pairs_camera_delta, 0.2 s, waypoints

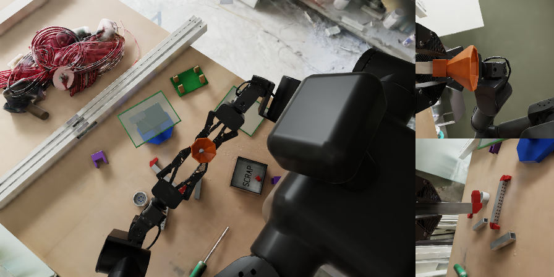R -21 33 784, -62 72 31, 77 64 6, 18. L -24 43 730, 62 -76 19, 77 64 6, 39. Camera 964, 0 -27 -96

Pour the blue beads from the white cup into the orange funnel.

R: position x=+0 y=+1 z=+0 rotation rx=+0.0 ry=+0.0 rz=-0.1 grip=-18 | L: position x=-3 y=+4 z=-3 rotation rx=+0.2 ry=-0.1 rz=+0.1 grip=+1
